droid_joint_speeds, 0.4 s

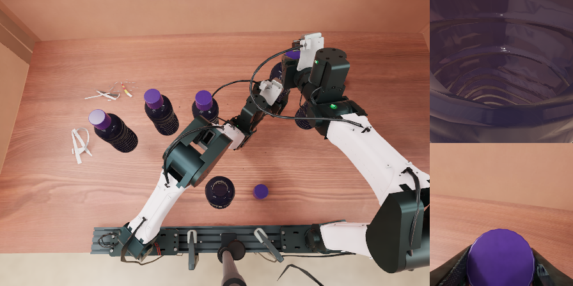R joints 9 90 59 7 0 0, 477 -182 236, 90 13 -41, 14 -99 0, 46. L joints -42 146 84 53 -2 0, 484 -181 74, 75 -64 -14, -65 -76 1, 75. Camera 58 28 787, 31 1 -95, -2 -100 -2

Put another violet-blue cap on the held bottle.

[0.00, 0.07, 0.22, -0.38, -0.01, 0.00, 0.55, 0.00, 0.00, 0.00, -0.01, -0.01, 0.00, 0.24]
